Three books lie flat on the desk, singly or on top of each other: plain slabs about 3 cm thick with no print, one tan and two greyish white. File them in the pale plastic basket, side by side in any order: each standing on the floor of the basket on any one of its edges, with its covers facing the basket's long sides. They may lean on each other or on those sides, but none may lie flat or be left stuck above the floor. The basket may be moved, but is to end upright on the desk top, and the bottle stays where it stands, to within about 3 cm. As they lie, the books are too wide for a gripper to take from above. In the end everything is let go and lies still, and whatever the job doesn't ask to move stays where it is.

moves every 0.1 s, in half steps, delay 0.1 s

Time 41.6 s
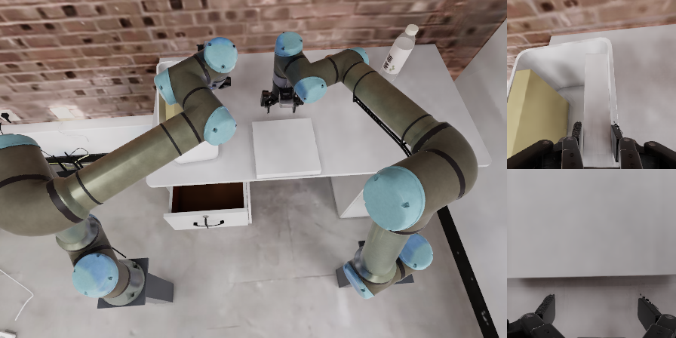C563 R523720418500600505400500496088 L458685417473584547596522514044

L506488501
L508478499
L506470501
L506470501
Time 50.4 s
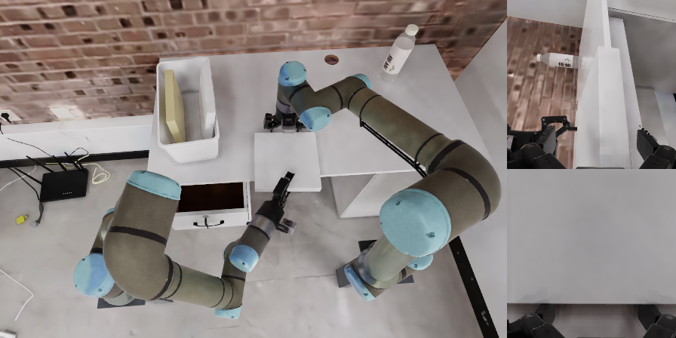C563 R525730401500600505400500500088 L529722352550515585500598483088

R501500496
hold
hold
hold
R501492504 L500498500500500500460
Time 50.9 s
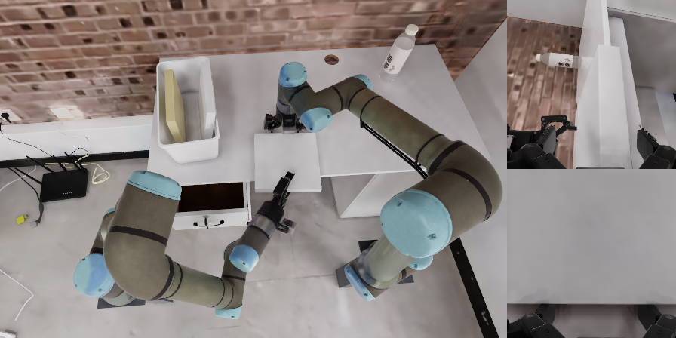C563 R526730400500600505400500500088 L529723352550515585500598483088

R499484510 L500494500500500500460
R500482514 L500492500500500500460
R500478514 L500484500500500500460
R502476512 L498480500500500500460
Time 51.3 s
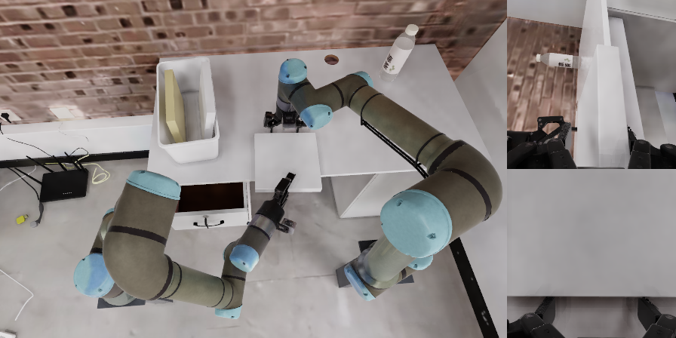C563 R526728402500600505400500500088 L529722352550515585499598483046

R501468508 L498470500500500498460
R501468506 L498468500500500498468
R501466504 L500466500500500498470
R501464504 L500464500500500500471
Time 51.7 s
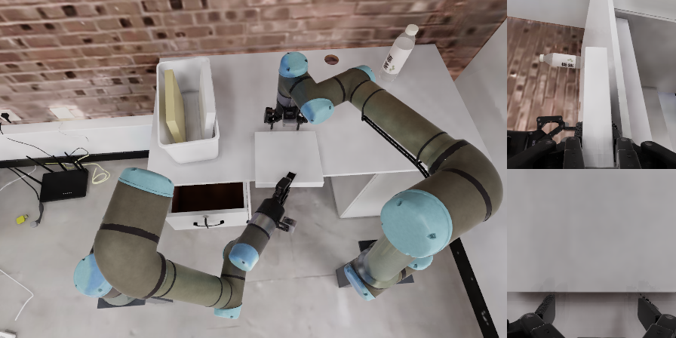C563 R526723402500600504400500500088 L529718352550515585500598483030

R500476502 L500474500500500500471
R500488502 L498486500
L500496500
L498496500
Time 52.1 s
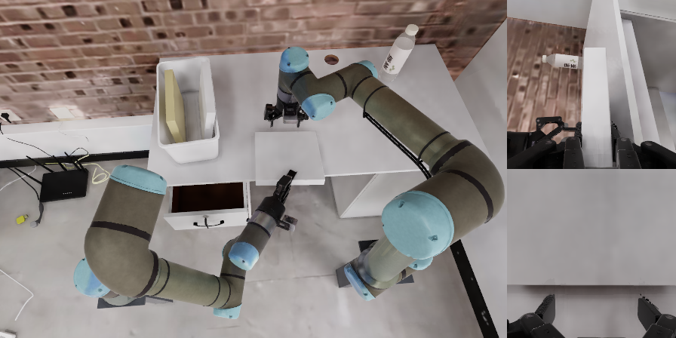C563 R526720402500600505400500500088 L529715352550515585499598483029

L498496500
L498496500
hold
R516494512502500500500
R554482535508498503500
R610466563517496506500
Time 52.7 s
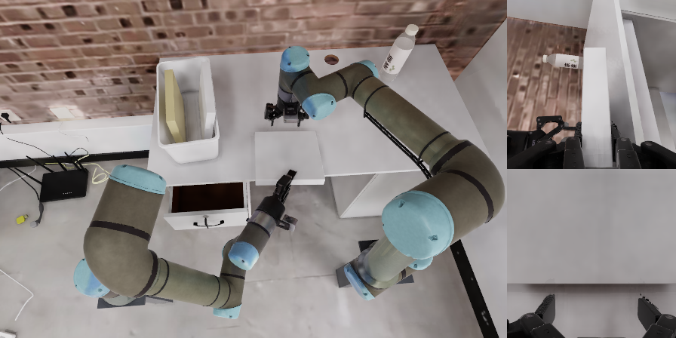C563 R528718405499600506400499500088 L529714352550515585500598483029

R661454578523494507500
R691448577527494504500
R701446564531492502500
R690452545530494498500
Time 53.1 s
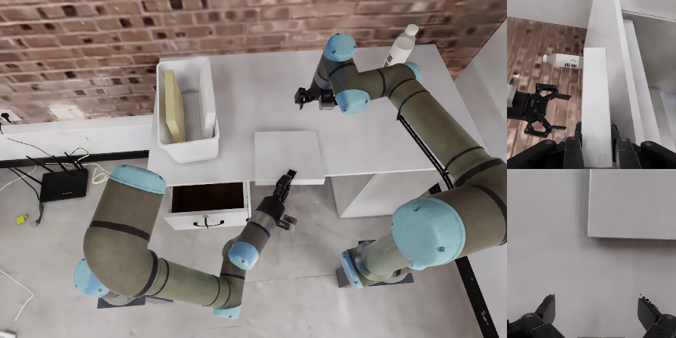C563 R560709419495597523400496496088 L529714352550515585500598483029

R660462527525494494500
R603476513515498494500
R547492503506498497500
R510500501
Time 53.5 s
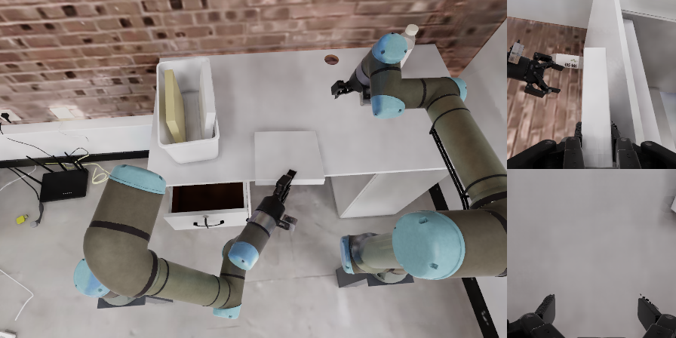C563 R582703422498594534400500493088 L529714352550515585500598483029

R500504498
R500504498
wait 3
L502498500
L505492503
L510482511498498498490
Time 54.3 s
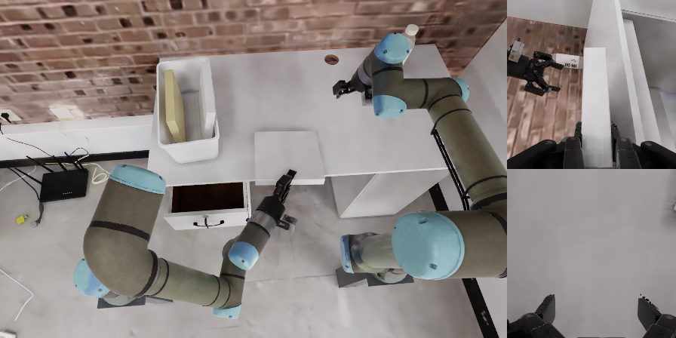C563 R582703422497594534400500493088 L529714352550515585500598483029

L517472518496496499490
L520462523494494499490
L520452529492494499490
L519442536492492499490
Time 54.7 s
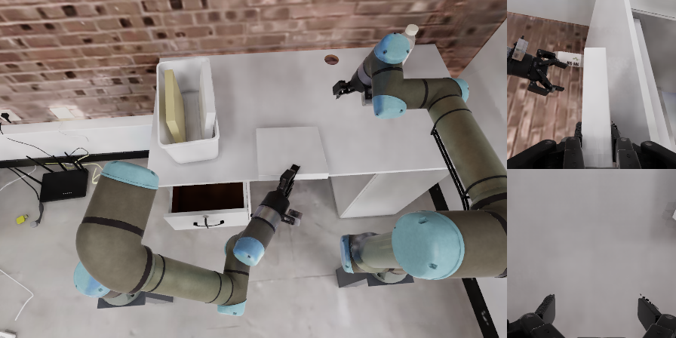C563 R582703422497594534400500493088 L532708356548518586500598479029

L516434542490492497490
L513426547490490497490
L506418552488490498490
L500410555488488498490
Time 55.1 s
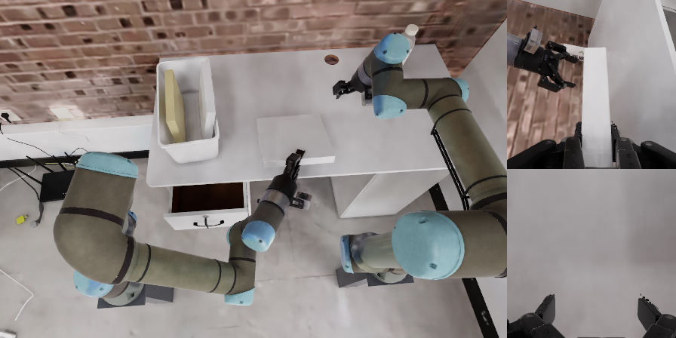C563 R582703422497594534400500493088 L535695364543523587503596473029

L490404558488488498490
L479398562487486496490
L467396561488486498490
L456394561485484496490
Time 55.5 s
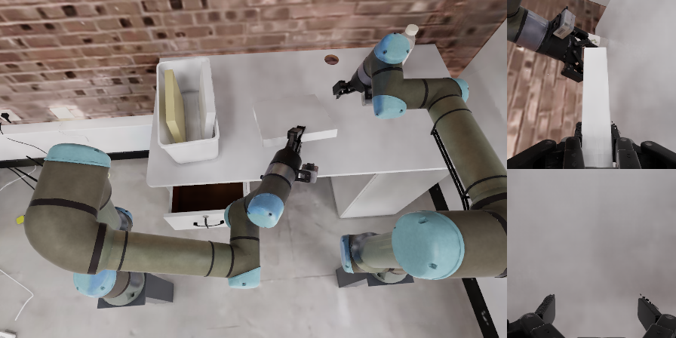C563 R582703422497594534400500493088 L532680373537529588506594467029

L446394556486484498490
L435394554485484496490
L426398549487484496490
L420402546487484496490
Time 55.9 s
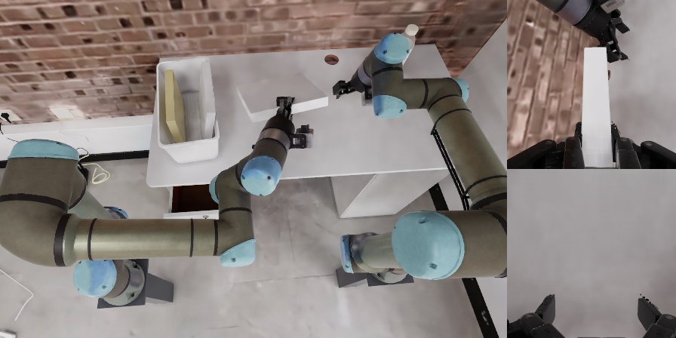C563 R582703422497594534400500493088 L520659384528537589512590459029

L415408541489484496490
L414416535490484497490
L415426529492486497490
L420434522492488497490
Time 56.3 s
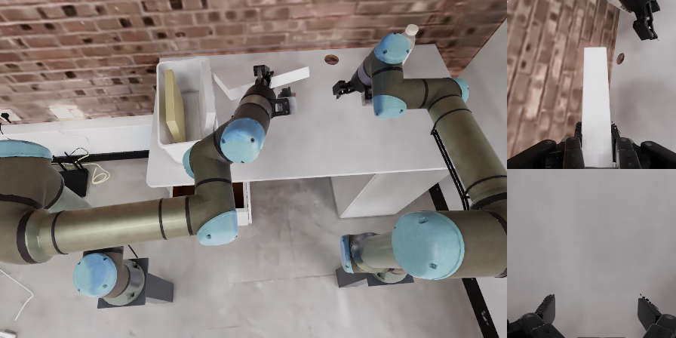C563 R582703422497594534400500493088 L507645390520542588517587455029

L428444517493490497490
L441456513493490497490
L455468509496492499490
L472480504
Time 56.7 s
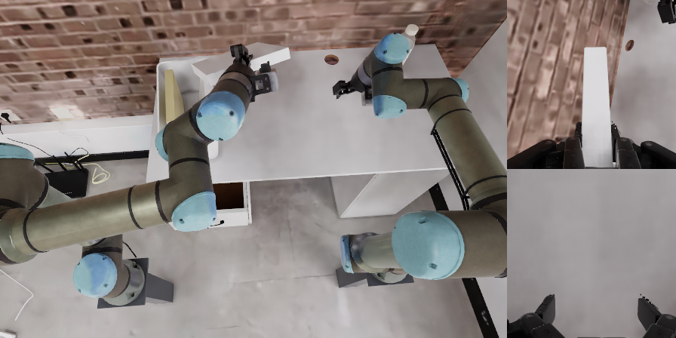C563 R582703422497594534400500493088 L494635393515546588522585452029

L488490502
L496496503
hold
hold
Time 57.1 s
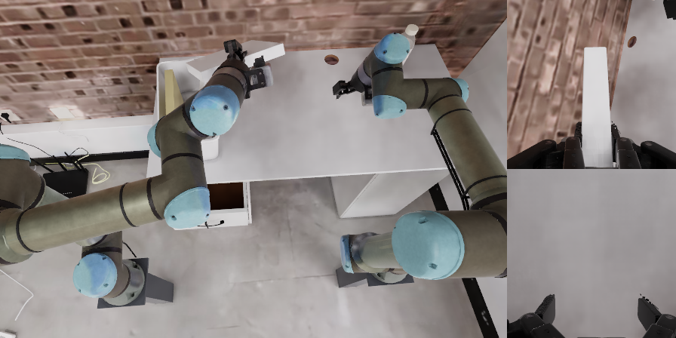C563 R582703422497594534400500493088 L492634393514546588522585452029

hold
L500498502498498498490
L495496509495496495490
L488494516492490489490
L479492525488484484490
L472488532484478476490
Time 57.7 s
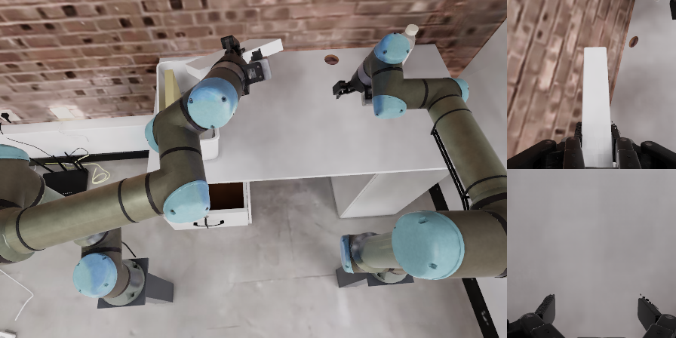C563 R582703422497594534400500493088 L490632396513549586530581450029

L463486538482472470490
L455486541479466467490
L446484542477460465490
L437484541476458463490
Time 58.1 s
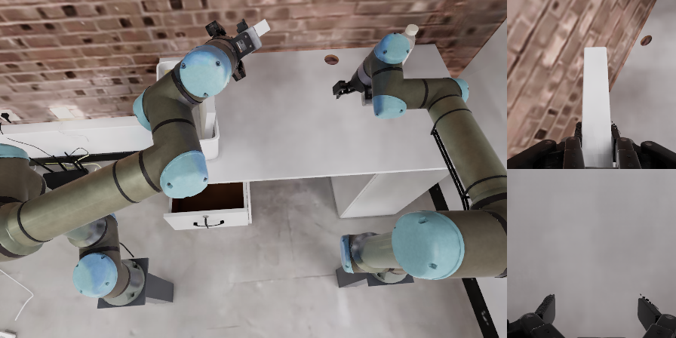C563 R582703422497594534400500493088 L483630402507556582552568448029

L431484538476454461490
L424484535476450461490
L419484530476446461490
L415486525478446463490
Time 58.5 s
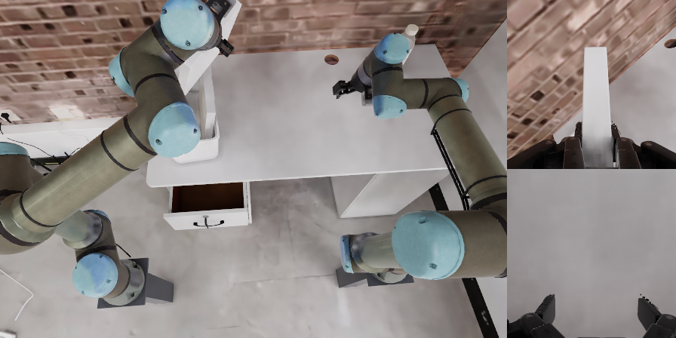C563 R582703422497594534400500493088 L470626409499567574580545460029

L415488516480446462490
L417488512481446466490
L422490505484448470490
L428492502484452474490
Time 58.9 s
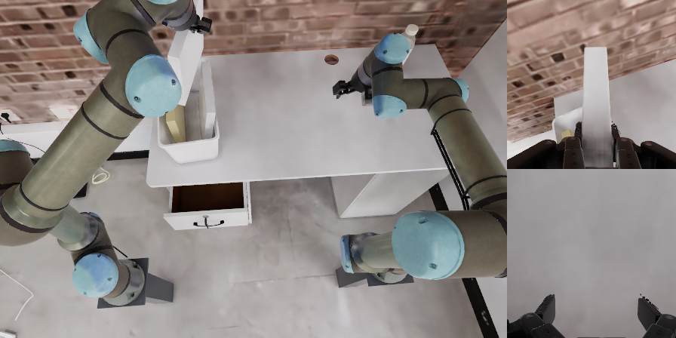C563 R582703422497594534400500493088 L455623412492577563597521486029

L437496497487458478490
L447496498489466481490
L461498496492474487490
L475500498497484492490
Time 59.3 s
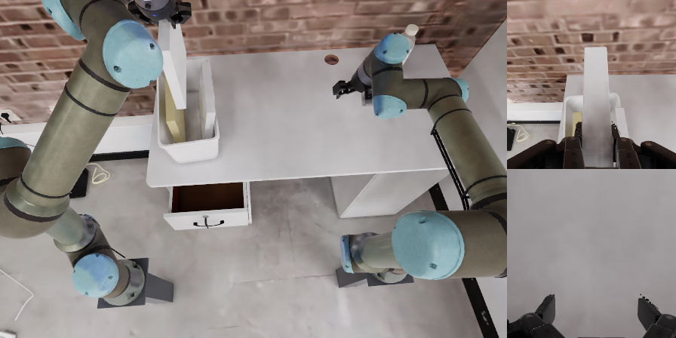C563 R582703422497594534400500493088 L443622411488583554599506512029

L492500499497492496490
hold
hold
L502504500
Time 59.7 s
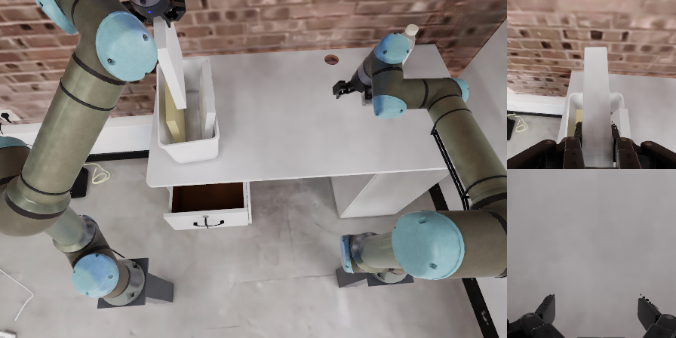C563 R582703422497594534400500493088 L441622411488584553599504515029

L502504500
hold
hold
hold
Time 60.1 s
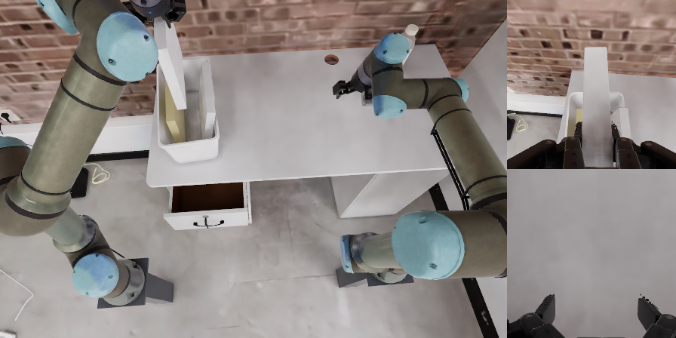C563 R582703422497594534400500493088 L441622411488584553599505515029

hold
L502508502
L505528507
L510558515
L511584519498500498490
L509610521
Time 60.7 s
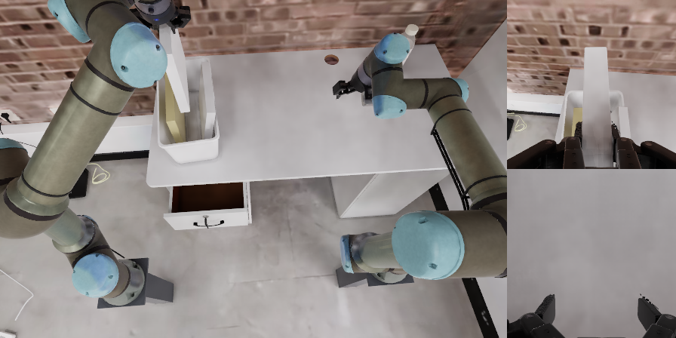C563 R582703422497594534400500493088 L444631413488584552599505515029

L505630520
L498644512498502500490
L489648506
L482642499496500499490
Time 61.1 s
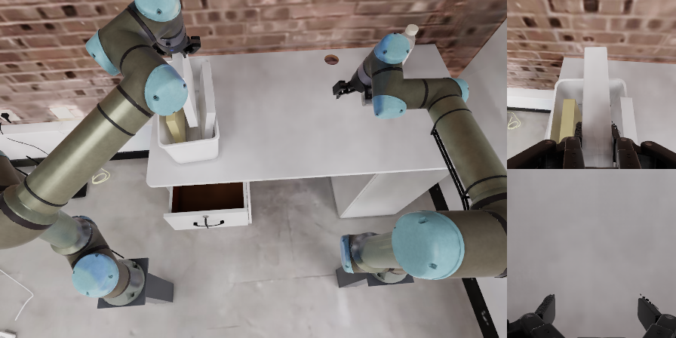C563 R582703422497594534400500493088 L444653416488585551599505515029

L477626493
L478598491
L483562492
L492524497
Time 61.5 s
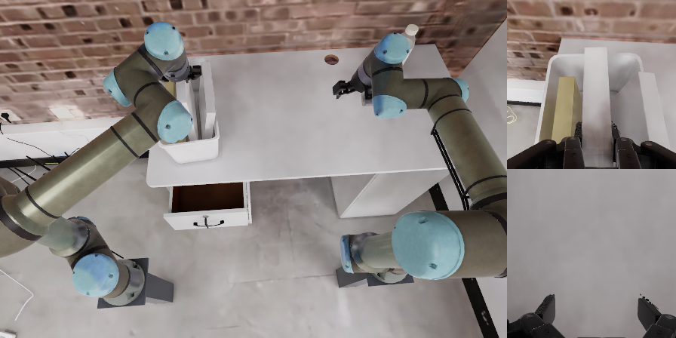C563 R582703422497594534400500493088 L441676415488586549599505515029

hold
L498496500
L498496500
L498496500
hold
L500504500
L500510500
L500512500500500500514
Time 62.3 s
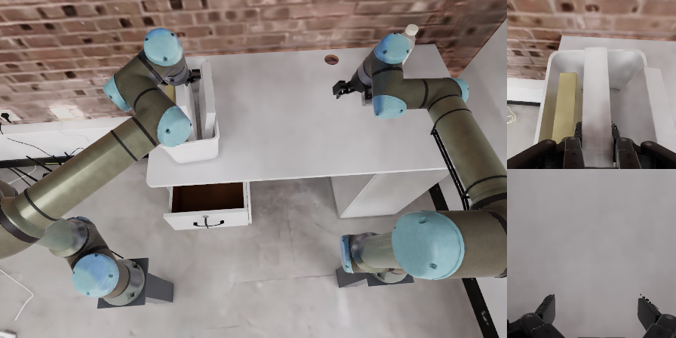C563 R582703422497594534400500493088 L440678415489586550599504515029

L500510498500500500514
L500504498500500500514
L500502498500500500509
L500492500
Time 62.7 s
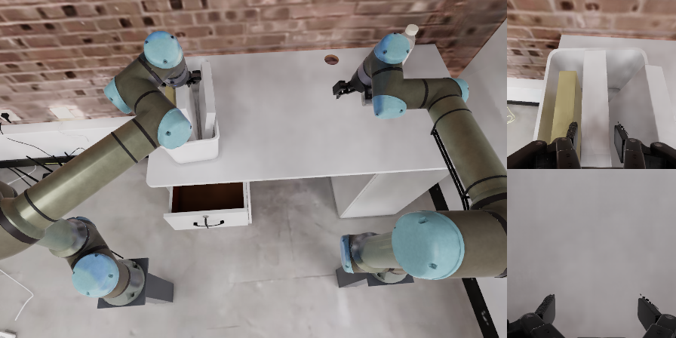C563 R582703422497594534400500493088 L440679415489586550599504515043

L500482500
L500474500
L500474500
L500476500
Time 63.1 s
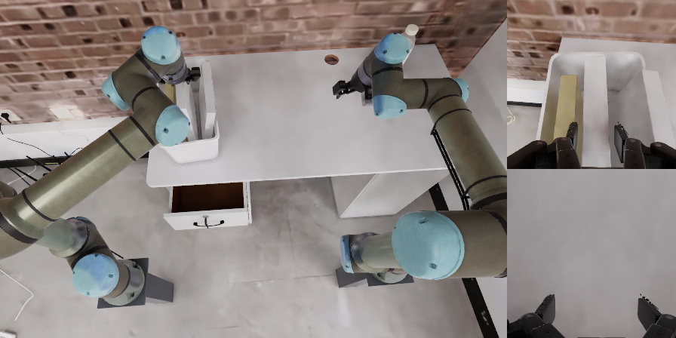C563 R582703422497594534400500493088 L440675415489586550599504515043

L500478500
L500478500
L502476500
L502476500498500502540
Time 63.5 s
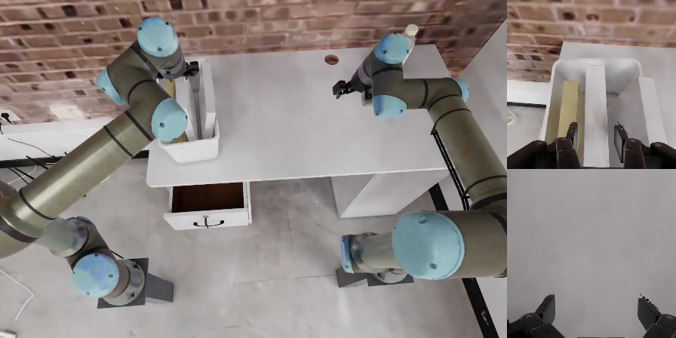C563 R582703422497594534400500493088 L440669415489586550599504515043

L502476500498500502540
L500478500498500500540
L500478500498500500532
L502478500498500500520
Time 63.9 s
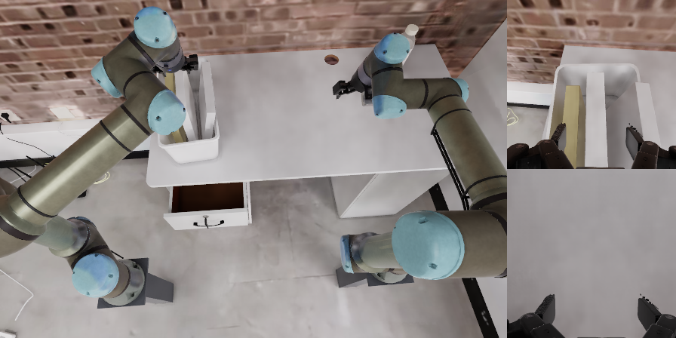C563 R582703422497594534400500493088 L440664415489586550599504515074

L502478502498500502508
L502488502
hold
L500506500
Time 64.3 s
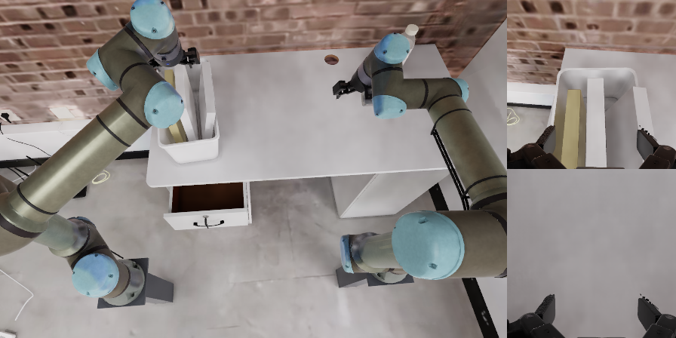C563 R582703422497594534400500493088 L440660415489586550599504515088

L500504500
hold
hold
hold
hold
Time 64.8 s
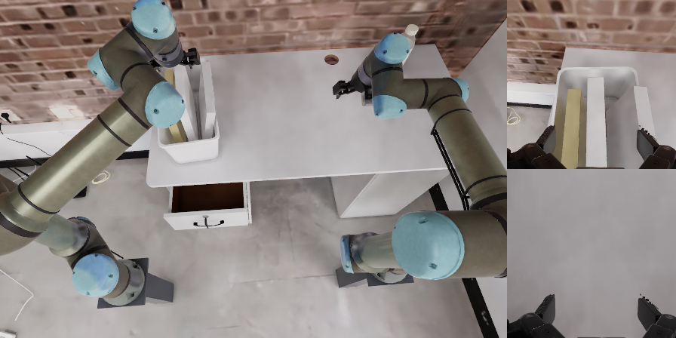C563 R582703422497594534400500493088 L440661415488586549599505515088

hold
hold
hold
hold
